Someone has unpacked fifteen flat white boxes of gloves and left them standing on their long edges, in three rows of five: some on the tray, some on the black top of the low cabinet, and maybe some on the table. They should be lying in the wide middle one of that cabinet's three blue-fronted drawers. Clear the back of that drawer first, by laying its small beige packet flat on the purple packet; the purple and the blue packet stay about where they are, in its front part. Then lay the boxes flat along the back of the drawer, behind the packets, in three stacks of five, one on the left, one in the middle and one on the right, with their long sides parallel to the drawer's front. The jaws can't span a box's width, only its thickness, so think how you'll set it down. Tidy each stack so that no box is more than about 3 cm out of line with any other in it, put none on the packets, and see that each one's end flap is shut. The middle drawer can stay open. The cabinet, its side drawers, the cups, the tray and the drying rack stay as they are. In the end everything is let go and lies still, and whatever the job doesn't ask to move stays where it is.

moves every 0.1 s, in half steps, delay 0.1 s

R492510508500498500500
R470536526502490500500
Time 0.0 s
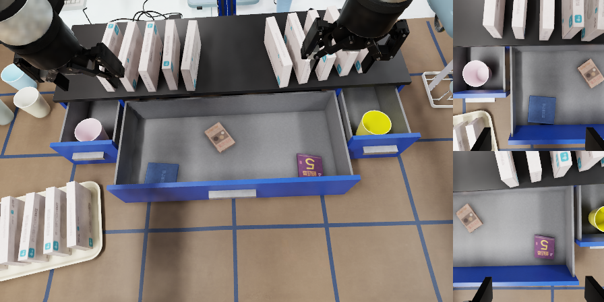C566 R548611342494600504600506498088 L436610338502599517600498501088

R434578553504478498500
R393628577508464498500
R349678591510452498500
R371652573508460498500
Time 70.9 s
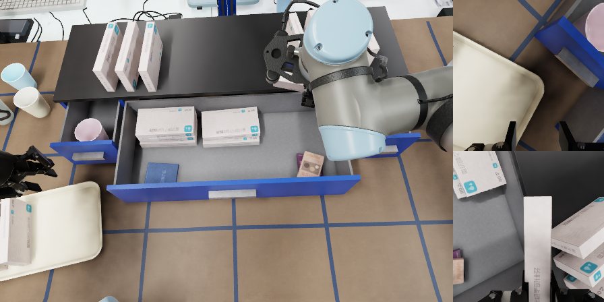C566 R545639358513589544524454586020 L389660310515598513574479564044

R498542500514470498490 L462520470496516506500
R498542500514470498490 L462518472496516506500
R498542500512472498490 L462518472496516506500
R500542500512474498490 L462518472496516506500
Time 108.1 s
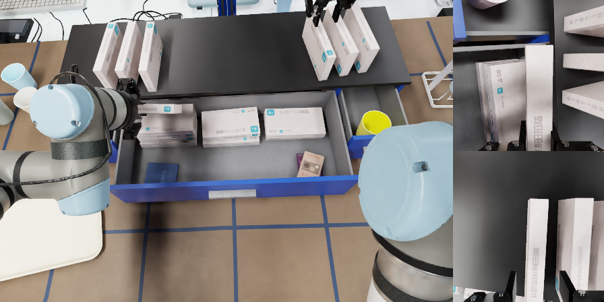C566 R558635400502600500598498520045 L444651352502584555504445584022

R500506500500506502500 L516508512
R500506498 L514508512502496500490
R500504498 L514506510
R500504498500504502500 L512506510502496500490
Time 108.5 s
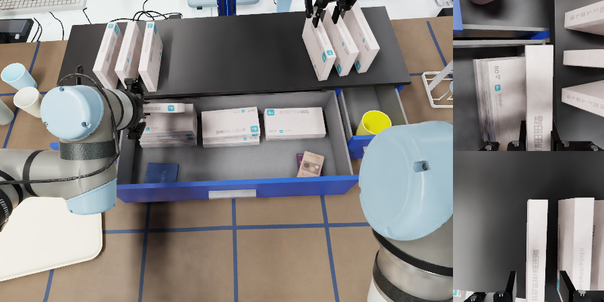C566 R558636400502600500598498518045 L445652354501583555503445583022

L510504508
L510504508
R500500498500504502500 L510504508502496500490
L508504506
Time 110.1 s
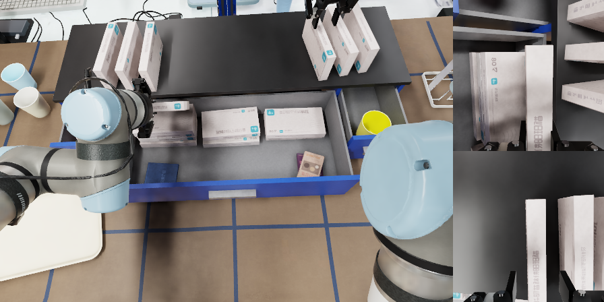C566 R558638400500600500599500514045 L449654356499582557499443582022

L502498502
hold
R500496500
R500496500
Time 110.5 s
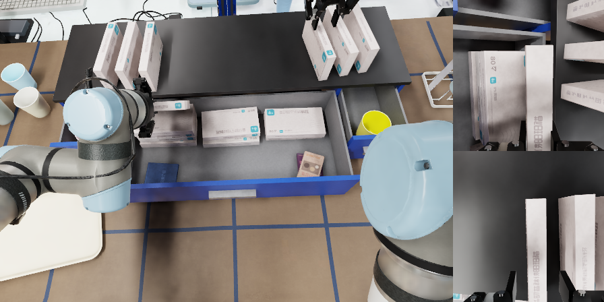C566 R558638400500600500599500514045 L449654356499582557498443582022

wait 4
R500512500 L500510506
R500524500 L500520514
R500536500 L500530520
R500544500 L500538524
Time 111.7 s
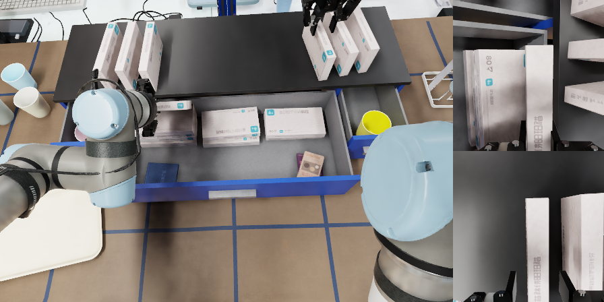C566 R558643400500600500599500515045 L449659359499582557499443582022

R502542500500498500465 L500514510500500500533
R500530500500498500465 L500508506500500500533
R500514500500498500465 L500504502500500500533
R500506500 L500500500500500500533
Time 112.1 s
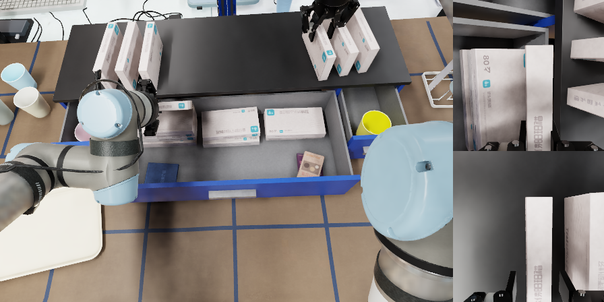C566 R558648400500600500599500515040 L449662361499582557499443582026

R500500500500500500476 L500512498500500500525
R500500500500500500488 L500522498500500500509
R500498500500500500488 L500534496
R500498500500500500488 L498542494
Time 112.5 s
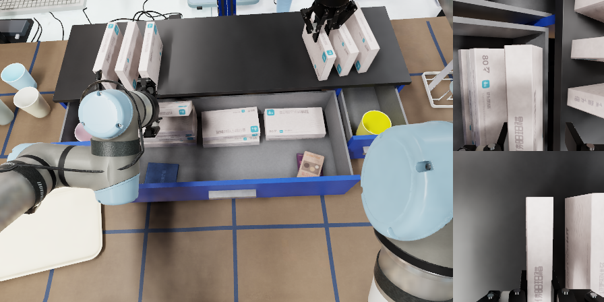C566 R558648400500600500599500516022 L449663361499582557499443582055

R500488500 L498546494
R500480500 L500548494
R500472500 L500536482
R500468498 L500524472
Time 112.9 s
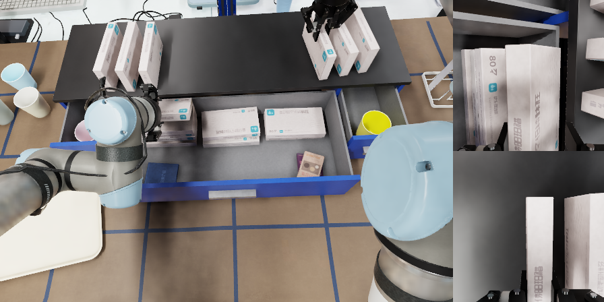C566 R558647400500600500599500516022 L449668361499582557499443582055

R500464498 L502512460
R500462498 L502506454
R500462500 L502498462
R500462500 L502498472
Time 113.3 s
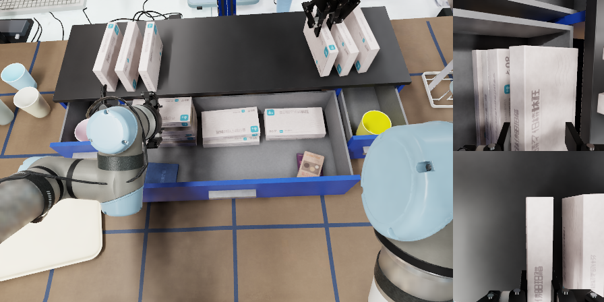C566 R558643400500600500599500516022 L449670357499582557499443582055

R490446460500484494490 L502458454
R479430420502470488490 L503418434
R469414382504454482490 L503372438494516500490
R461404356506444478490 L504340450488532500490
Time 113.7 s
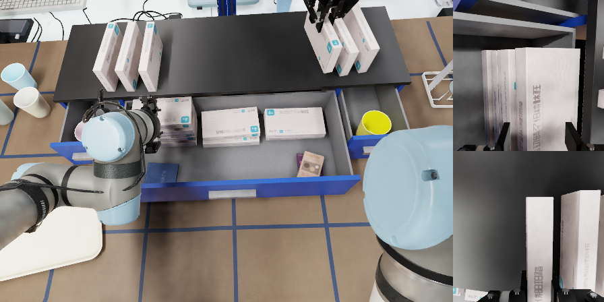C566 R557637397502600500598498521022 L449666353499582557499443582055

R469426384506456482490 L504368466488532500490
R467424378508452482490 L498360506484540500490
R467420372510450480490 L496356536482546502500
R471448392510450480490 L496386548482546502500
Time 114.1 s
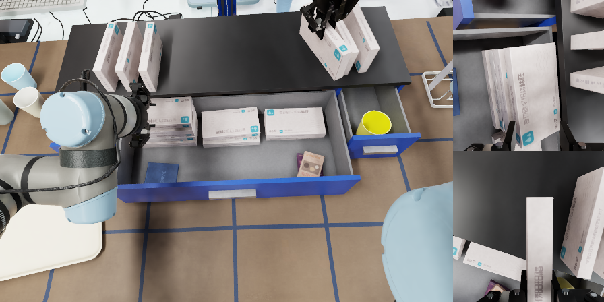C566 R553627381510599504591489540022 L449650349506585553510447584045

R477476416510452482490 L496418550484546504500
R485506442510456484490 L496450544486542504500
R490526460510458484490 L496476540486538504500
R492536470512458486490 L496488538486536504500
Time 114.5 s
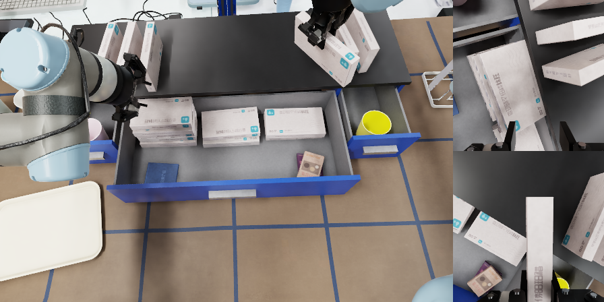C566 R550622370516598511580481557022 L449639355514588545527453584045

R494540476512458486490 L496494538486536504500
R494542478512458488490 L496496538488536504500
R494544478512458488490 L496498538488536506500
R494542478512460488490 L496498536488534506500
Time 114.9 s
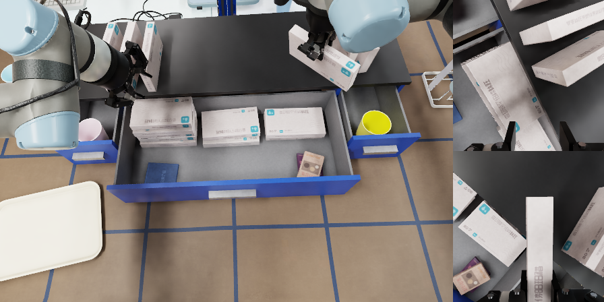C566 R549626367519596519568473569022 L449638360518591537540458582045

R494544478514460488490 L496498536488534506500
R494544478514460490490 L496498536488534508500
R494544478514460490490 L496498536488534508500
R492544478516460490490 L496500536490536508500
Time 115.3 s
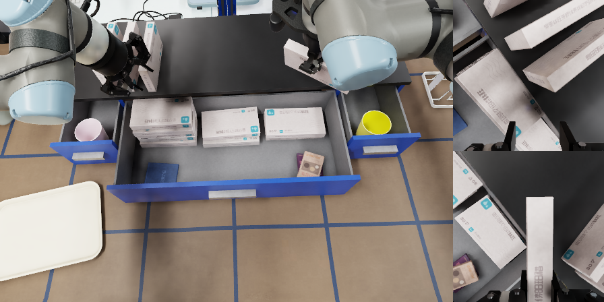C566 R549632365519594527554467577022 L448638365521593530553464577045

R492544478516458492490 L496500536490536508500
R492542478516460492490 L496500536490534508500
R492542478516458492490 L496498536490534508500
R492544478516458494490 L496498538490534510500
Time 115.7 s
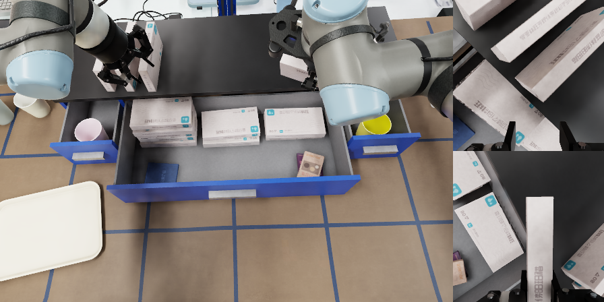C566 R548637362517592537539460583022 L448638370521595523565469570045

R492544478516460494490 L496498536490534510500
R494544480516460494490 L496498536490536510500
R494544478518460496490 L498498536492536510500
R494542480518460496490 L498498536492536510500
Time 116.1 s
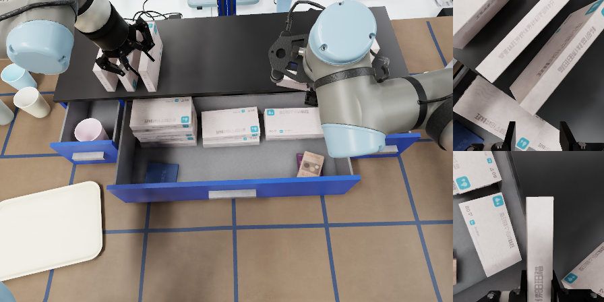C566 R547642360512588545523453585022 L447638375520597516575474561045

R494542478518460498490 L498498536492536512500
R492542478518460498490 L498498536492536512500
R492542478516460498490 L496500536492536512500
R492544478512470498490 L496500536494536512500
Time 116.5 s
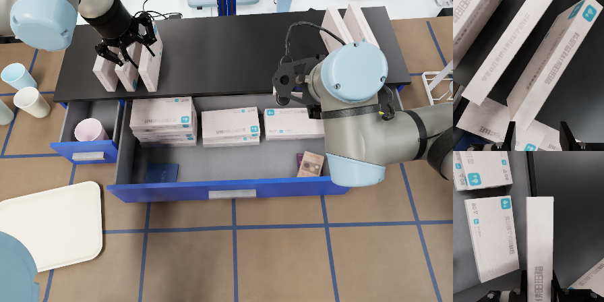C566 R546647358505585553508447584022 L446638379518598510584479550045

R494544478508478498490 L496500536494536512500
R494544478506488500490 L498498536494534512500
R494544482502494500490 L498498536494534512500
R494544486 L498498534496532512500
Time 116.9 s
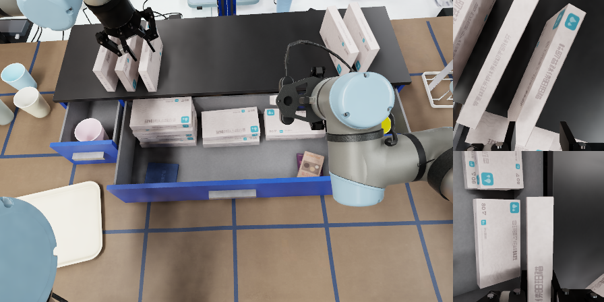C566 R545651355500582557499443582022 L446638384514599506592485537045

R496544490 L498498530496530512500
R496540492 L498498526496528510500
R496536498 L498498524496524510500
R496532502 L500498522498522508500
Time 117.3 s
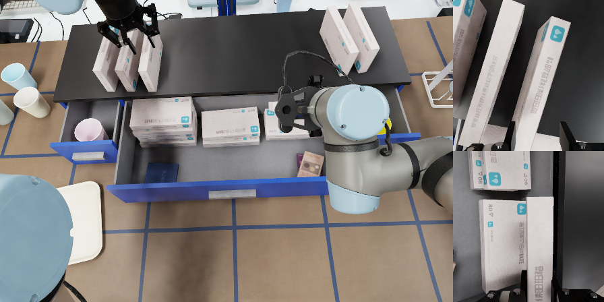C566 R545656354499582557499443582022 L445638389510599503596490526045

R498530506 L500498520498520508500
R498528506 L500498518498520508500
R498526506 L500498516498518508500
R498524506 L500498514498516506500
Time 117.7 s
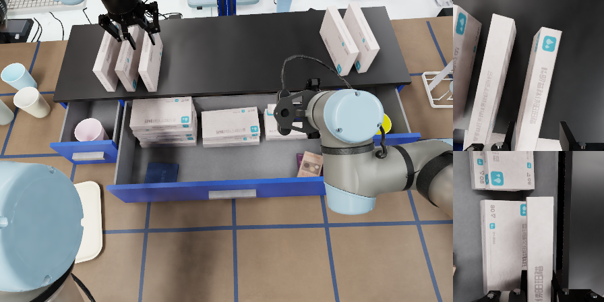C566 R544659354499582557498443582022 L445638392507600501598493517045

R498520506 L500498510498514506500
R498518506 L500498510500512504500
R500516506 L500498508500510504500
R500514506 L502498508500510504500
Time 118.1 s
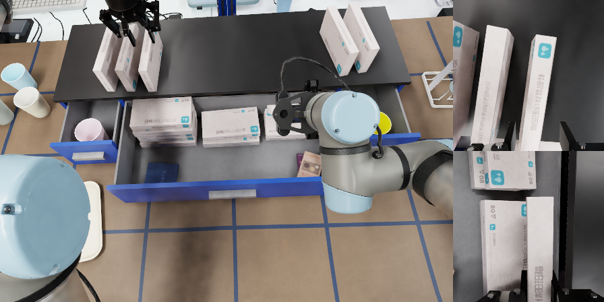C566 R544661355499582557498443582022 L444638393505600500599495511045

R500514506 L502498506500510504500
R500512506 L502498506498508504500
R500512506 L502498504498508504500
R500510506 L502498504498508502500
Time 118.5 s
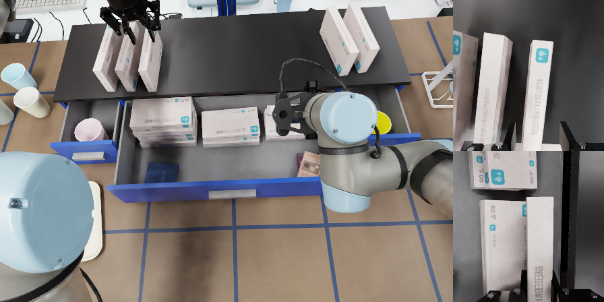C566 R544663356499582557499443582022 L444638395503600500600497508045

R500510506 L502498504500508502500
R500510506 L502498504500506502500
R500508506 L502498504500506502500
R500508506 L502498504500506502500
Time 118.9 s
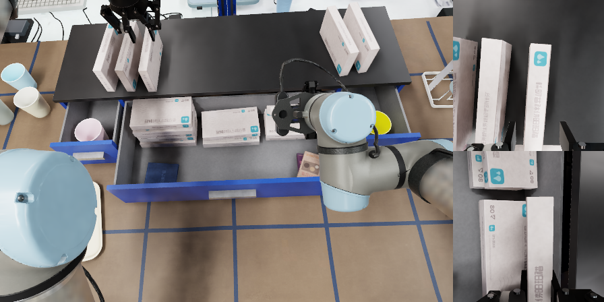C566 R544664356499582557499443582022 L444638396502600500600498505045

R500508506 L502498504500506502500
R498510506 L502498504500506504500
R498510506 L502498504500506504500
R498510504 L502498502498506504500
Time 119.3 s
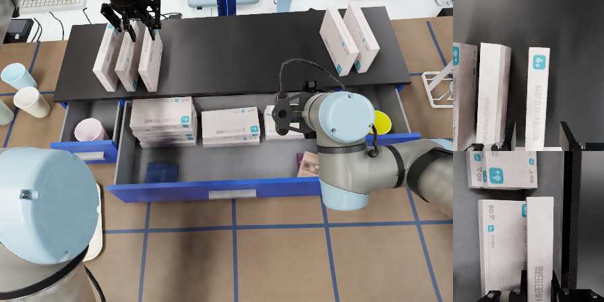C566 R544665357499582557499443582022 L444638397501600500600499503045

R500508504 L502498502498506502500
R500506502
R500504502
L502498498
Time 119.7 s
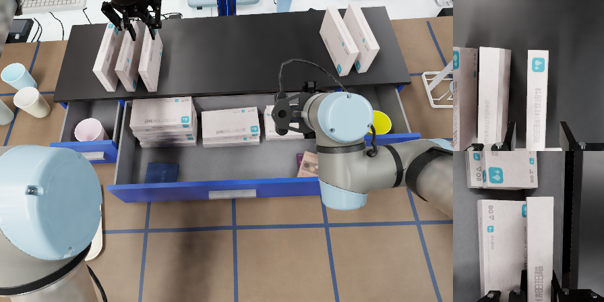C566 R544665358499582557499443582022 L444638397500600500600500500045

L502498496
L502498496
L502498498
hold
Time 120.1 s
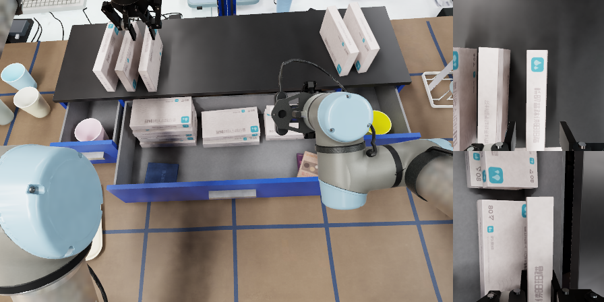C566 R544666358499582557499443582022 L444638397500600499600500500045

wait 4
R500510506 L498510500
R500520512 L498522500
R498530518 L498534500
R498536524 L498544498500502500500
R498538526 L498548498
R498538526 L498548498
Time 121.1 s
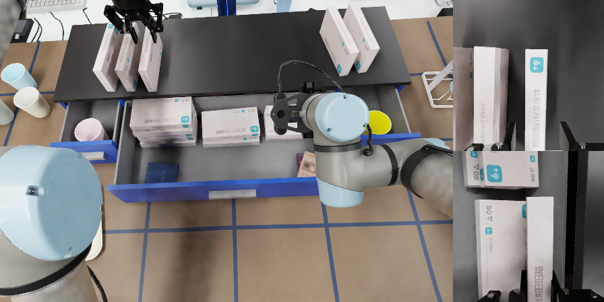C566 R544669360499582557499443582022 L444641397500600500600500499045

R500530520 L498550500
R500520514 L496550500500502500500
R500512508500500500533 L496536500500502500465
R500506504500500500533 L496522500500502500465
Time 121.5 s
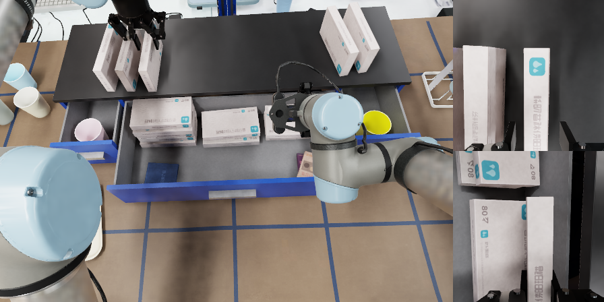C566 R544672362499582557499443582022 L444647397500600500600500498045

R500502500500500500533 L496510498500502500465
R500502500500500500533 L496502498
R500514498500500500527 L496500500500500500477
R500526498500500500511 L498498500500500500488
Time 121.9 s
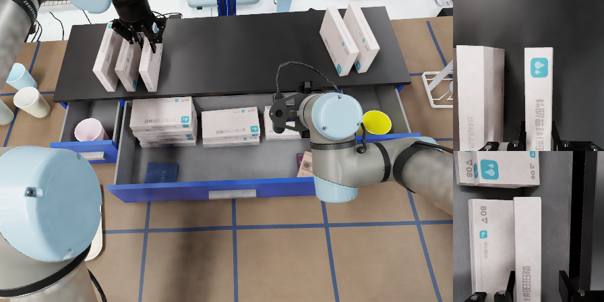C566 R544673363499582557499443582050 L444648397500600500600500498022

R500536496 L498496500500500500488
R500542496 L498496500500500500488
R500544490 L498484500
R500544486 L498472500
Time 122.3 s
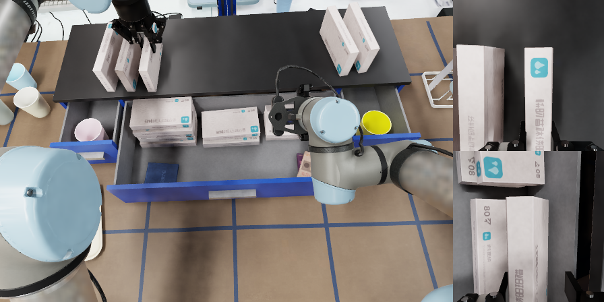C566 R544676363499582557499443582055 L444648397500600500600500498022

R500538484 L498472500
R500526476 L498468500
R500516466 L498466500
R500508458 L498464500
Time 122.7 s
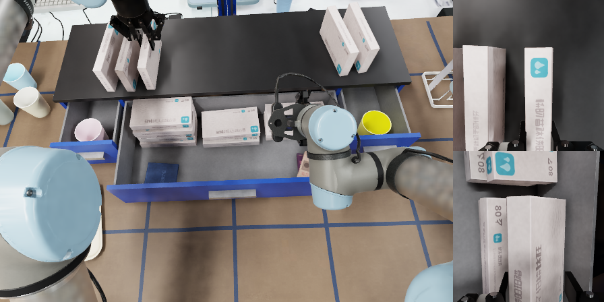C566 R544681361499582557499443582055 L444645397500600500600500498022

R500502464 L498472500
R500498474 L498470500
R500498484 L498470502
R502470472 L530450474500484494490
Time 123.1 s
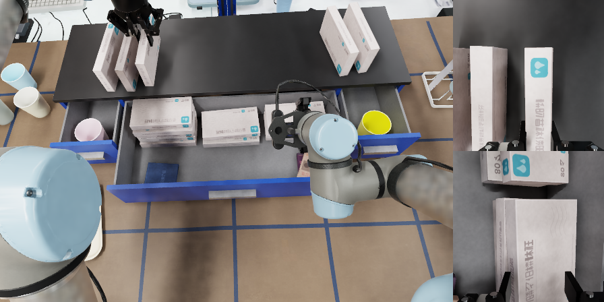C566 R544682357499582557499443582055 L444642397500600500600500498022

R502442456 L562432445500468488490
R514402482494516500500 L591414419502452482490
R524372512486530500500 L615404401502444478490
R524392522486530500490 L593426419502454482490
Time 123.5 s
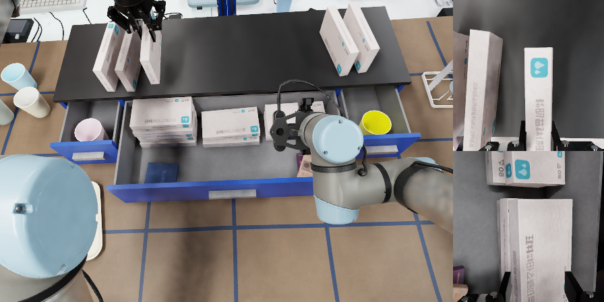C566 R545676354500583556500444583055 L450634392504600500600496508022

R530378546484540502490 L597422415504452482490
R535368558480546502490 L601420411506450482490
R541350570478552504490 L611410401508444480490
R545336578476558506500 L621402393508440478490
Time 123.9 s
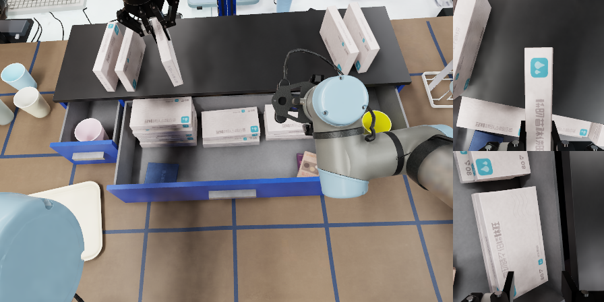C566 R548662359508586550514450585047 L462624381511599504595488529022

R537370560480546504500 L595424415506454484490
R530406548484538504500 L571458437506458486490
R524446536488530504500 L550492458506462488490
R518472530490526504500 L534516472508464488490
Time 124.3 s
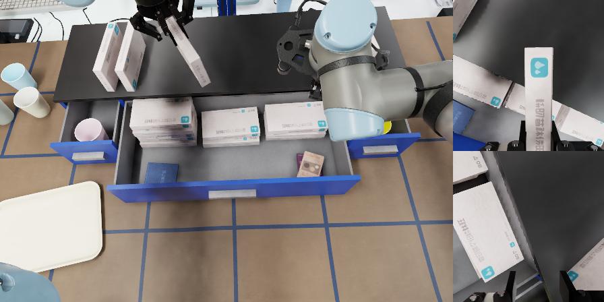C566 R553645367515590540532457585045 L474615371517598510586480548022

R518484530490524504500 L528530478508462488490
R516490528490524504500 L524536480508462488490
R516494528490522504500 L524540482510462488490
R516496528490522504500 L522542482510462488490
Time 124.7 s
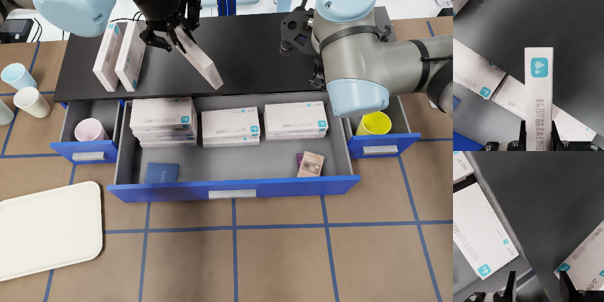C566 R555643370517592535541461582045 L477617368520597516576475560022

R516496528492522504500 L522542482510462488490
R516496528492522504500 L522542482510462488490
R516496530492524506500 L522542482510462490490
R516496530492524506500 L522542482512462490490
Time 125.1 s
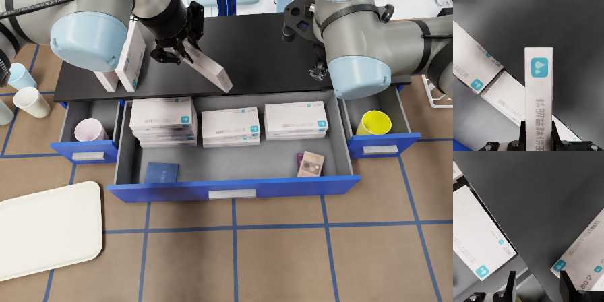C566 R557642374519594530549465580045 L480622366521595523564468570022

R516496530492524506500 L520542482512462492490
R516496528492522506500 L520542482512462492490
R516496528492522506500 L520542482512460492490
R516496528492522506500 L520542482512462492490
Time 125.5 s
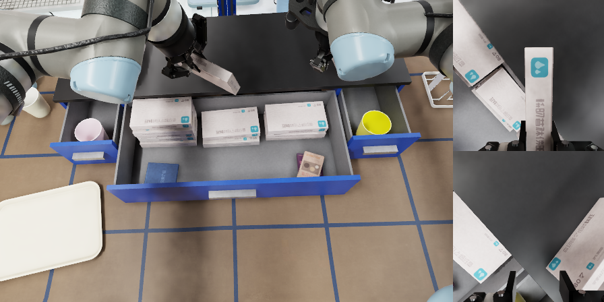C566 R558642377519595525558469575045 L482627364520593531551463578022

R516496528492522506500 L520542482514460492490
R516496528492524506500 L520542482514462494490
R514496528492524506500 L520542482514462494490
R514496528492524508500 L520542482514462494490
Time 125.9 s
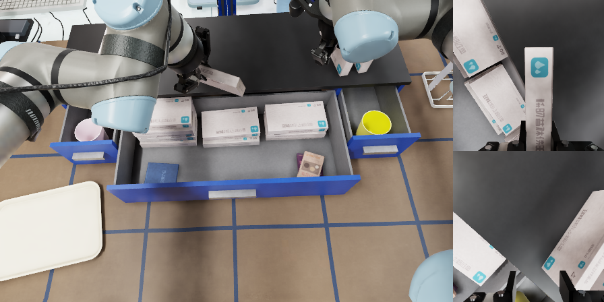C566 R560641380519596520565473570045 L485632362517590539537457583022

R514496528492522508500 L520542482514462494490
R514496528492522508500 L520540482514462496490
R516496528492522508500 L520540482514460496490
R516498528492522508500 L520542482514460498490
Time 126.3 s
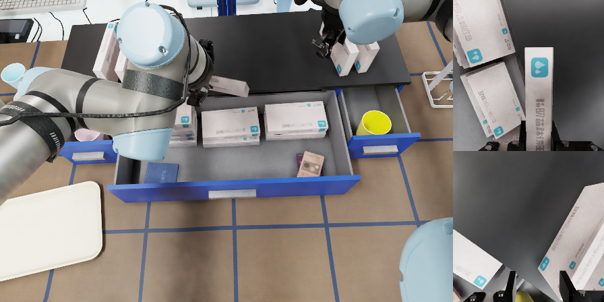C566 R562640384517597515573477565045 L487636360512587547522451585022

R516498528494522508500 L520544484514460498490
R514498528494524508500 L520546482512466498490
R514496530494524508500 L520546482510472498490
R514496530494524508500 L520546482508478500490
